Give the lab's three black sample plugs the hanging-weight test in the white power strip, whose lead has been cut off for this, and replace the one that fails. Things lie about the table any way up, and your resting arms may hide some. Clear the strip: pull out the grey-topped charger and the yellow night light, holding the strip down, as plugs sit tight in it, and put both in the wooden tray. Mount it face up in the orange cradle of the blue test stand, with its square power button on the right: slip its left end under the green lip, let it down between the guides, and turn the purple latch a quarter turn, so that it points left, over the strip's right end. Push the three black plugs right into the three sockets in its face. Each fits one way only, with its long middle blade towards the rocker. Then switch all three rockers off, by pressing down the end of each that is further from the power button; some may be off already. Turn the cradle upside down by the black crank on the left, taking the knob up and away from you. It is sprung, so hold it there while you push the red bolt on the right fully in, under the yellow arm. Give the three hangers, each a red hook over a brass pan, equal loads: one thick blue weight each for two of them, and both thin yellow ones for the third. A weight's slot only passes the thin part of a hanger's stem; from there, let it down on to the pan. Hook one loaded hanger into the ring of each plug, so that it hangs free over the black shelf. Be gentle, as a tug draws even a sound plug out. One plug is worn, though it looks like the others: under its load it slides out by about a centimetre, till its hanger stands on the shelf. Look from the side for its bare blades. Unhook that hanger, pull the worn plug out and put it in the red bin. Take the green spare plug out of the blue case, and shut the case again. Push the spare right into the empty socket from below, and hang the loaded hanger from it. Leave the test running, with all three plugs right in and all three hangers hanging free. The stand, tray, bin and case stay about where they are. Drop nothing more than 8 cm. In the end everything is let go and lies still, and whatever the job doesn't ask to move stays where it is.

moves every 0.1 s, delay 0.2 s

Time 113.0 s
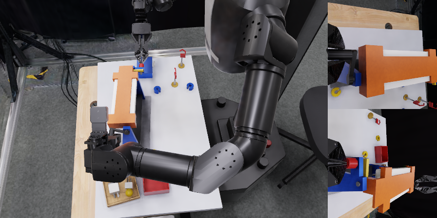C558 R475738461500543410400499499000e553684548 L453731375499576565600501500018e537661321

R500500498
R500500498
R501500498
R504500507 L501499500
R508500517 L502498500
R520502527502503498514 L501498500500500500515
R531503530504505497507 L501499500500500499515
R552504521508509496510 L501483487500500499513
R566504512512513495505 L498466476501500501505
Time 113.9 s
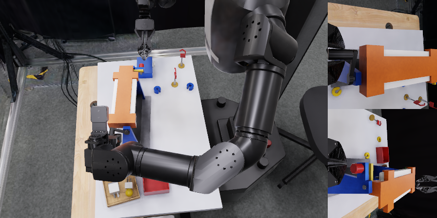C558 R482737470498544410400500503006e562678552 L454731374500577564600500500026e538660320

R576513505513514493514 L494471481
R574521505512515493512 L495486495
R565536503511517494518 L498495504
R556547500510518495513 L498496503
